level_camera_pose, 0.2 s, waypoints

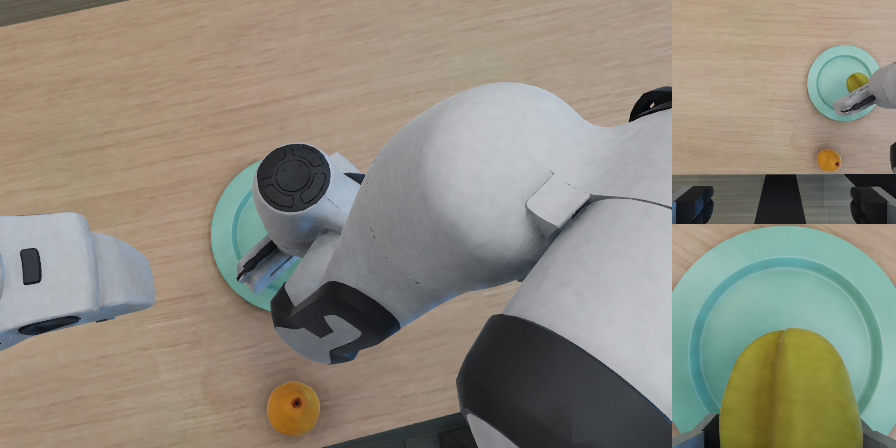R -39 831 201, 0 100 3, 73 -2 68, 51. L -229 496 53, 2 100 -2, 97 -1 23, 78. Camera 913, 0 97 26, 100 0 0
R490708300500600503573498568051 L443624263502600498597499523078

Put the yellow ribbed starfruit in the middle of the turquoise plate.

R487709304500600500572500569046
